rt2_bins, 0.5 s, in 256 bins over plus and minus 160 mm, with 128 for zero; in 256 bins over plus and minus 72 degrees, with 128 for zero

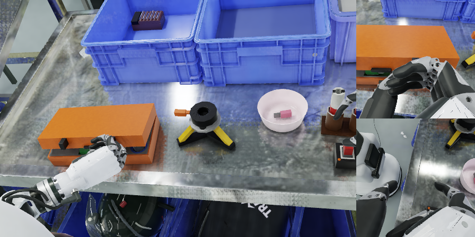R 450 -322 177, -7 70 -71, 100 10 0, 51, tips 14 91 191, 13 168 202, -3 112 149, -21 118 147, -39 122 154. L 508 155 93, 84 0 -54, 0 -100 1, 12, tips 74 116 178, 66 155 184, 66 116 142, 83 113 134, 100 129 128. Camera 3 -176 721, 66 21 -72, 10 -98 -19

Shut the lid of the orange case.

0 128 128 128 128 128 128 110 128 128 128 128 128 128 128 128 128 128 128 128 128 128 128 124 128 111 128 128 127 244 128 128 128 128 128 128 128 128 128 128 128 128 128 128 128
